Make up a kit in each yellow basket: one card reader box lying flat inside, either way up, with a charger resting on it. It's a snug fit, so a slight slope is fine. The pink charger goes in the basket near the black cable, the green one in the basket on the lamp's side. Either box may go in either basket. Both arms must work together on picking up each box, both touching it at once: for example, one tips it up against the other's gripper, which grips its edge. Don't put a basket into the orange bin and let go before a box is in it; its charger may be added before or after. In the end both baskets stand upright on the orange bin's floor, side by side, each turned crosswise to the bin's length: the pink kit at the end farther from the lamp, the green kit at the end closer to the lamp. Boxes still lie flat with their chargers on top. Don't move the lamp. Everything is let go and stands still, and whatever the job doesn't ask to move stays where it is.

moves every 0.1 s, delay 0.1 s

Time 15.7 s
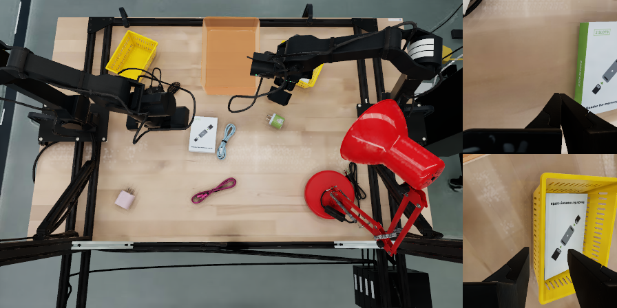C577 R537712358502592540537462585031 L454722321534594499594466494000

R443517451494483528509
R443516451494483528505
R443515451495483528508
R444515451495483528505
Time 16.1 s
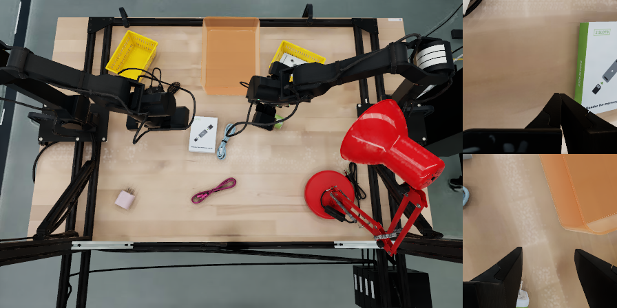C577 R515719338459587527527484595042 L454722321534594499594466494000

R447514453495483527507
R450513455495484526505
R463510466496488519505
R475507478498492513500
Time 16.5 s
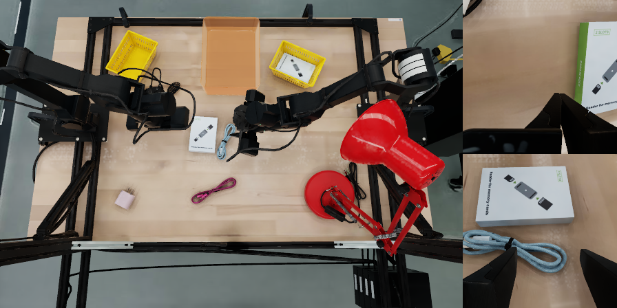C577 R496725319428569508509498600049 L454722321534594499594466494000

R488503491499496506500
R497501497
hold
hold
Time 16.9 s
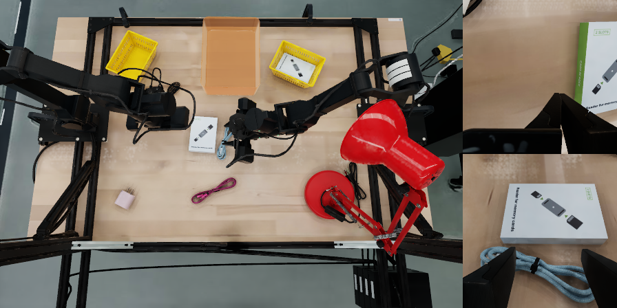C577 R493726317424565505506500600050 L454722321534594499594466494000

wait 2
R491505503500500496500
R482510507500500491500
R481512507499501492500
R487515504499500495500
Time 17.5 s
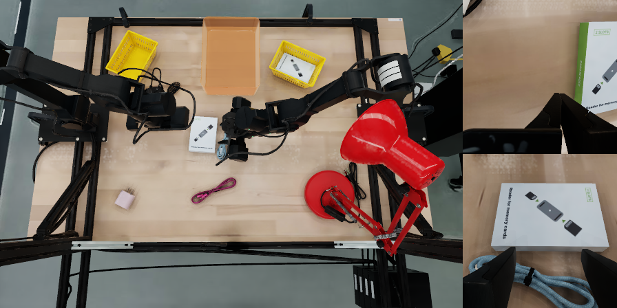C577 R488729319430571505506499600050 L454722321534594499594466494000

R494514501
R497511500
R498505500
R497502501
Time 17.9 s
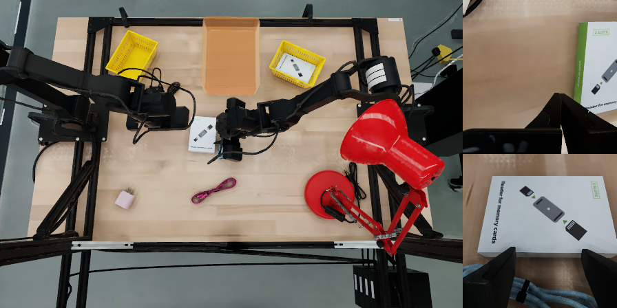C577 R486732319430572505506500600050 L454722321534594499594466494000

R492502501501500501500
R487503501501500503500
R484504502500500504500
R484503503500501504500
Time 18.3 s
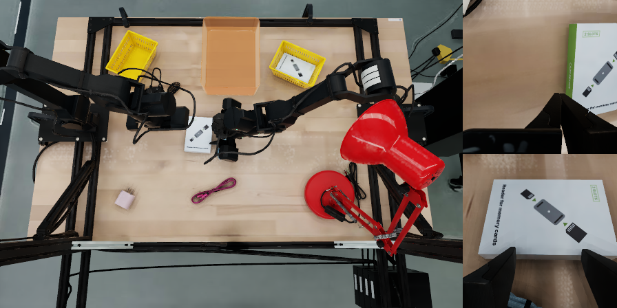C577 R481732319427568505506500600050 L454722321534594499594466494000

R495504502501501504500
R505503500501500504500
R507505499
R502501499
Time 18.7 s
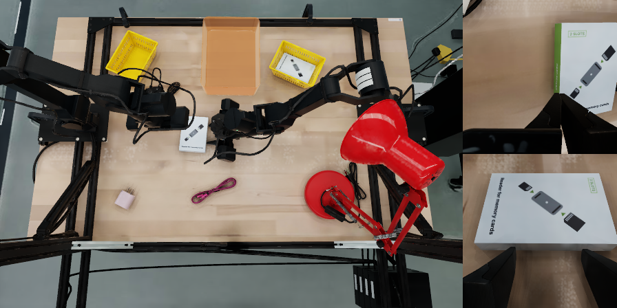C577 R481734320425566506507499600050 L454722321534594499594466494000

hold
hold
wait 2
R500500500 L503510500
R500499499 L506520500500499500500
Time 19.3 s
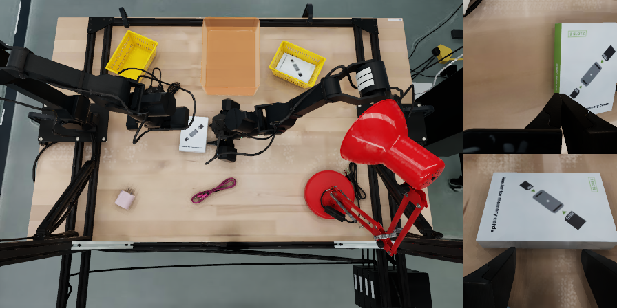C577 R481734320424565506507499600050 L454724320534594499594466494000

R501500499 L505525500
R502500499 L505523500
R500503500 L504517500
R498506500 L504512500
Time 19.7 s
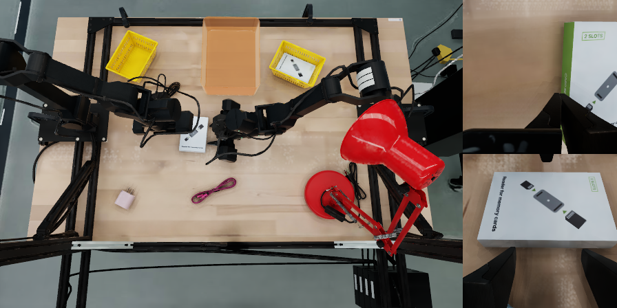C577 R481734319424565506507499600050 L457732320534594499594466494000

R496505500 L506506499
R496502500 L509503500
R497499500 L510500499
L509500499
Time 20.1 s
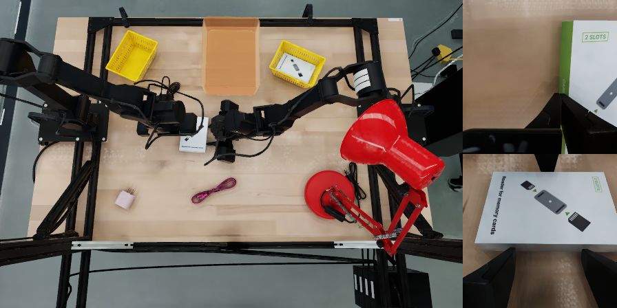C577 R480735319425565506506499600050 L459734320533595499594467495000

L508496499
L507494500
L508489500499500493500
R499498500 L508486500499500489500
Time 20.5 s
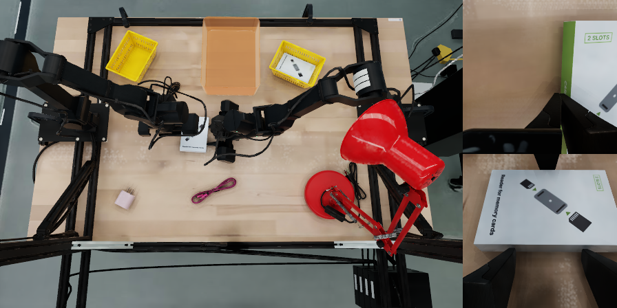C577 R480735319425566506506499600050 L459734320532595499595468494000

R499498500 L507484499499500485507
R499498500 L508481499498500483507
R499497500 L508481500498500482515
R498497500 L507482499498500482515
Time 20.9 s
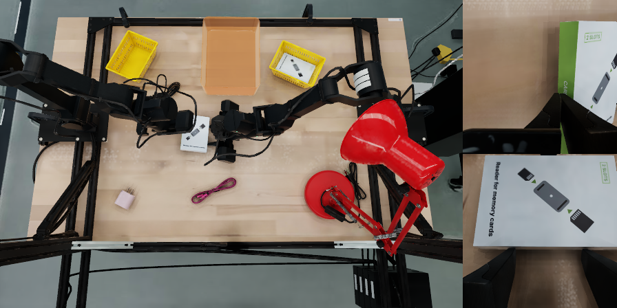C577 R481735319425566506506499600050 L460729320549587497587450495005

R498497500 L508484499499499482521
R498496500 L510484499499500482516
R498496500 L511486499498500484520
R497496500 L513487499498500484514
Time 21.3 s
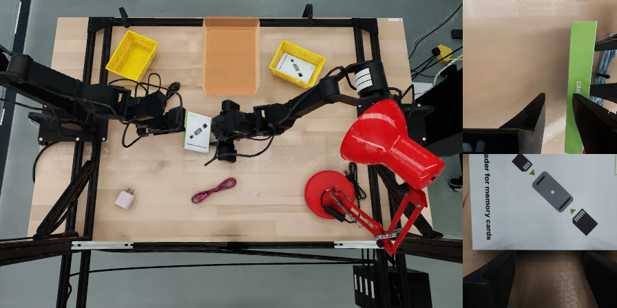C577 R481735319426567505507499600050 L463723320568573497573432496027

R496497500 L512489499499500489509
R496497500 L511491499500500493500
R497499500 L509493499
R498501500 L509494500
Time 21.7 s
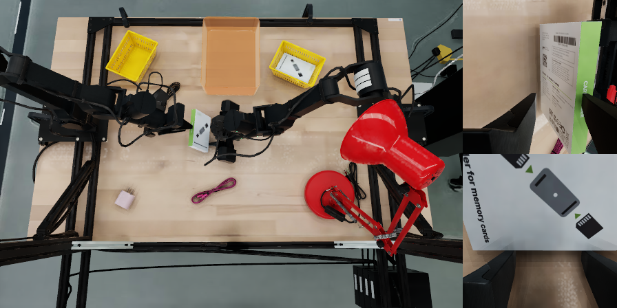C577 R481735319425566505506499600050 L468718320577564496563423496036

R498502500 L509495500
R499501500 L508495500
R498501500 L505497499
R497501500 L502499500
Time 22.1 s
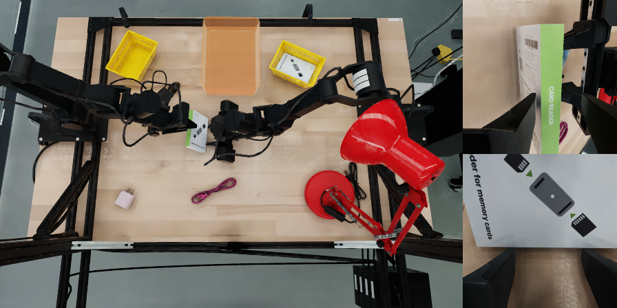C577 R480735319424565505507499600050 L471717320577564497564423496036

R498501501 L498504501500500506500
L495508501501500512500
L495510500501500513494
L497511499501500510494
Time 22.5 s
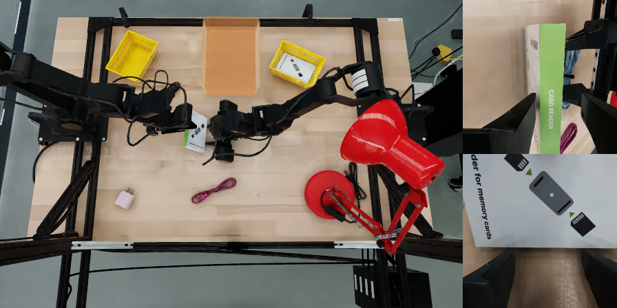C577 R479735319424565506507499600050 L469720320568573497573432496035

L499508500500500507488
L500506500500500506489
L500503500500500503488
L501500500500500501488
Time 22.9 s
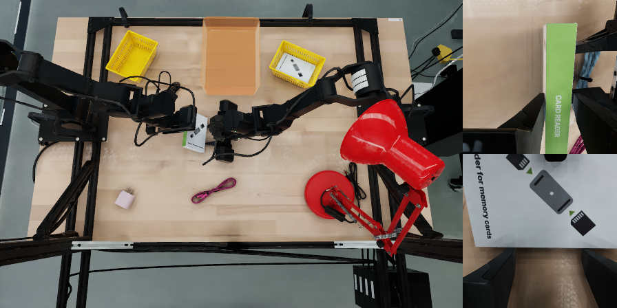C577 R479735319424565506507499600050 L469723320562579497579438495020

L500500500500500500490
L501500500500500500493
L500500500500500500494
L501499500500500499494
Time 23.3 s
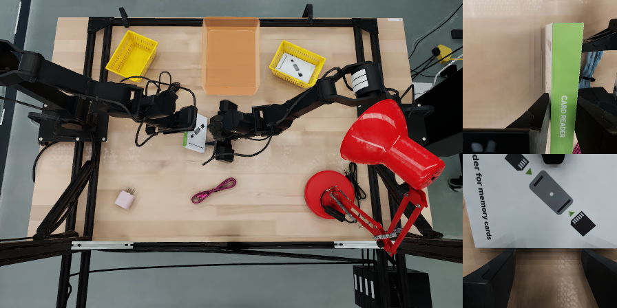C577 R479735319424565506507499600050 L469723320561579497579439495016

L500500500500500500504
hold
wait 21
R505491499 L497489500
R511483499 L494478500
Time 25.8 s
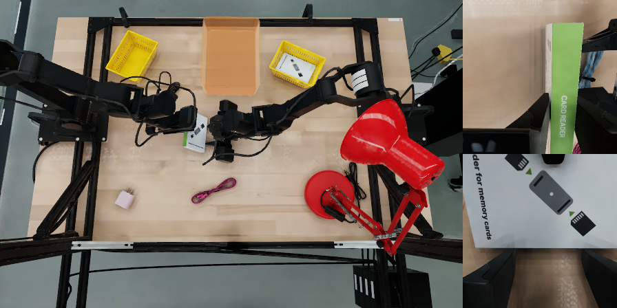C577 R480735319425565506507499600050 L469721320561579497579438495016

R529477501497503494500 L482466513500502501500
R545475504494506487500 L471462527501505503500
R559482507491511481500 L463467542502508504500
R567490508491513477500 L459474550502510504500
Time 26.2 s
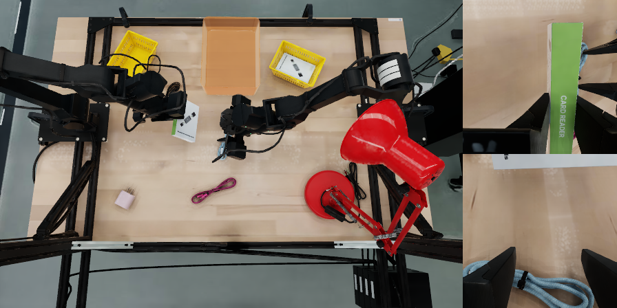C577 R495725321436577507514503599050 L459707329559581495580441491016

R570493509492515476500 L456480554502510505500
R570492509492515476500 L456482554501510505500
R566490508494515478500 L456488554501511505500
R563490507495515479500 L455493556501511505500
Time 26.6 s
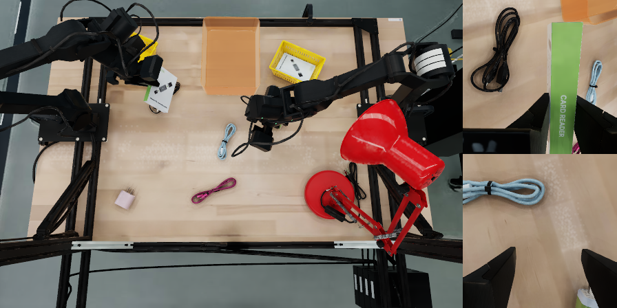C577 R523722326467594509536504593050 L441700351552585488582447479016

R546492504497511485500 L455499555501510505500
R531494503498507491500 L455503555501510505500
R514497502499503496500 L457507553501510505500
R505499500 L459509551501509505500
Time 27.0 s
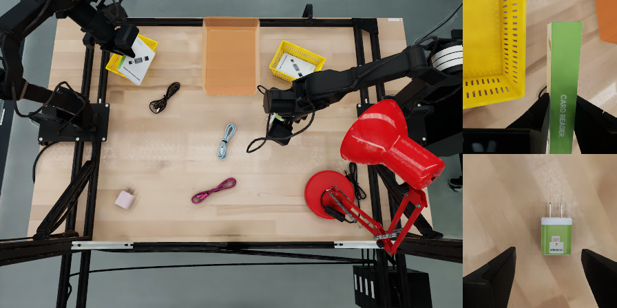C577 R537719327483598510546499589050 L422701373543588482582453466016

L469507538501506503500
L479505526501505502500
L491502511500503501500
L497500503
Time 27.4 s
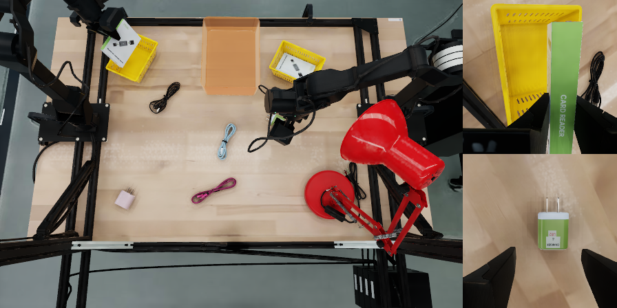C577 R537719327483598510546499589050 L413703385539590480580456460016

hold
hold
hold
R498510504 L502508498498499496500
R497520507 L504516497496498492500
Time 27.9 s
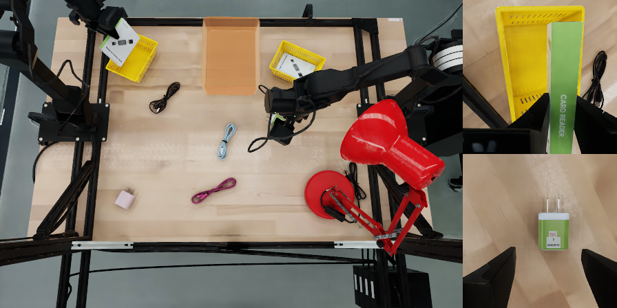C577 R537720327483598510547499589050 L413704384540589479580454461016

R497528508 L507524496493498487500
R496528506 L509528496492498485500
R496525504 L508526496493498487500
R497521503 L507522497495498489500
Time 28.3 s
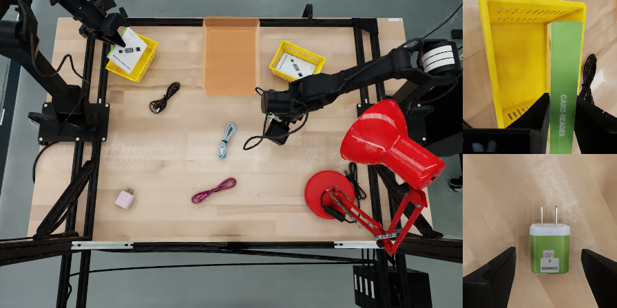C577 R535731330483598510547499588050 L416714383557578474571437469016

R498511501500499500494 L505517497497499493500
R500504500500499500494 L505514497498499497500
R500500500500500500488 L504511498
R500500500500500500488 L503510498
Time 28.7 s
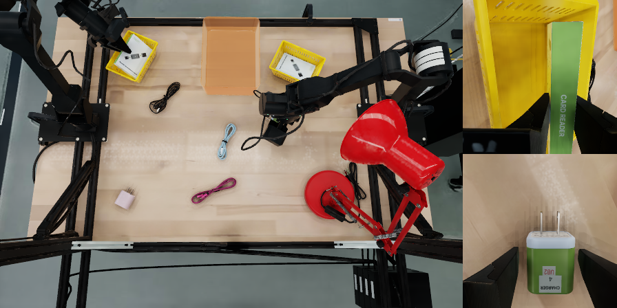C577 R535733330483598510546499589042 L418720382562574472568432471016

R500500500500500500488 L504506498500500499514
R500500500500500500488 L505502497500500499513
R500500500500500500489 L503500498500500500509
R500500500500500500494
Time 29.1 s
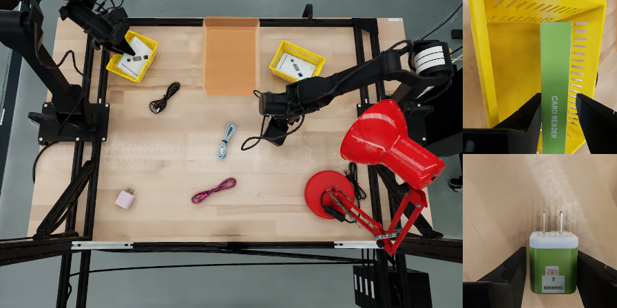C577 R535733330482598510546499589033 L420721381562573472567432471027

R500500500500500500494
R500500500500500500494
R500489500500500500468 L495498501500500502500
R500477501 L490496505502500504500
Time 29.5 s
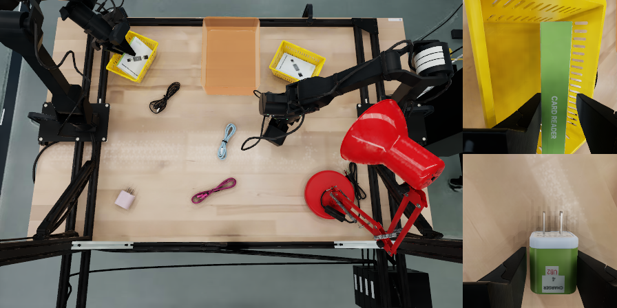C577 R535732330482598510546499589033 L419721381562574472568432472027

R503467510500490501490 L487495506503500505500
R507464518500480502490 L486495507503500505500
R512470529500466503490 L487490506503500507500
R514478535499458504490 L489484506504500509500
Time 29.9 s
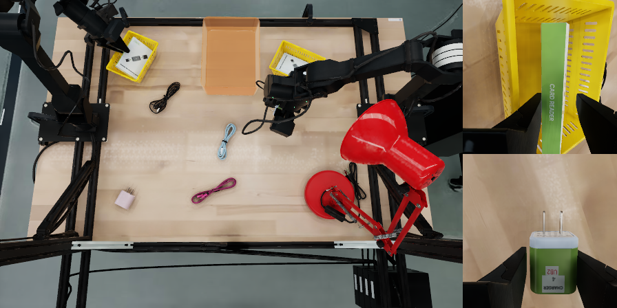C577 R537719337479598504523501597033 L414719384556579475573439469027

R516483539499454504490 L494476494508508511500
R517484540499454504490 L498470482510516512500
R517487541499455504490 L505482462511530505511
R517489541499455505490 L511496449510539499511
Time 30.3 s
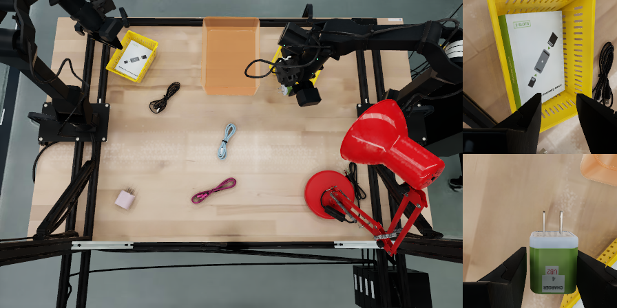C577 R543713354477596486460503591033 L413709377539589475571454447031

R517492541499455504490 L513503443509544496514
R518494541499455504490 L513502443509544496509
R514496532500465503490 L513503443509544496512
R511497523499475503490 L511503443510544496508
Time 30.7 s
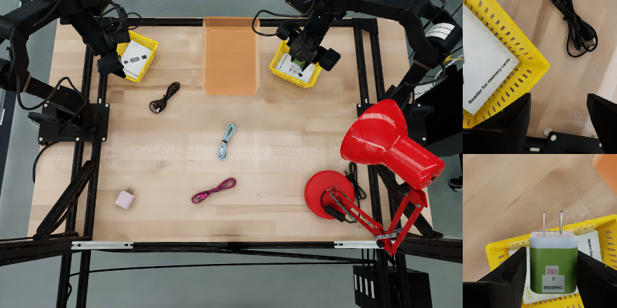C577 R549710370484595471415502552033 L419710354526590466522461411048

R504498510499488501490 L509504444510543496512
R501499504500496500490 L508505444510543496509
L506505444507543495509
L505505444504543493505
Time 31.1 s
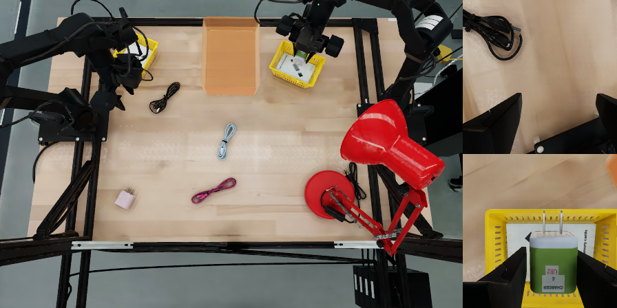C577 R550710373486594469410501544033 L423712331511594467464473411061

L502506443500543492500
L500507442498544491500
L498508442497544490500
L496508441496544490500
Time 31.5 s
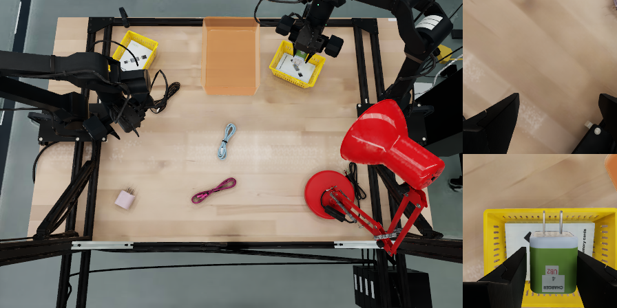C577 R550710373486594469410501544033 L424715309500593463416480449063

L495508441496544490500
L494509442496544491500
L494509443496543491500
L495508444496542490500
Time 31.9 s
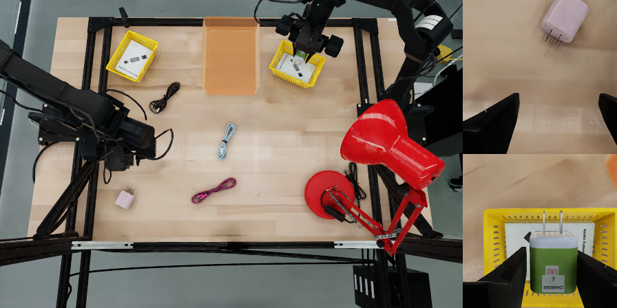C577 R550710373486594469410501544033 L422718286488591461401491508063

L497506457497532492500
L497505469498523495500
L499503485500511498500
L500501495500504499500
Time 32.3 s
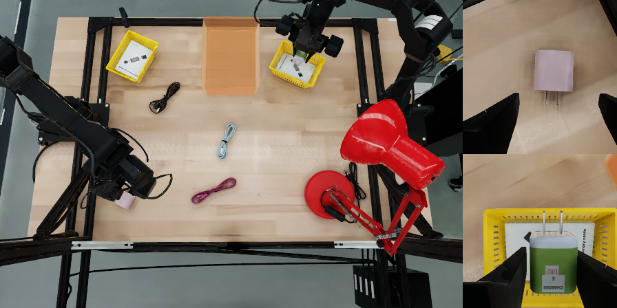C577 R550710373486594469410501544033 L421720272482591463410499543063

hold
hold
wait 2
R500509501 L498509495
R500518504 L494518490
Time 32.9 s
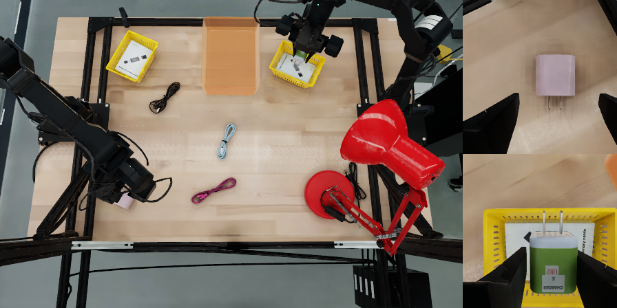C577 R550711373487594469410502544033 L421722272482591464410499543063

R499527504 L494524489
R499531503500499500490 L495524490500501500500
R500528501 L495522491
R500521500 L496519493
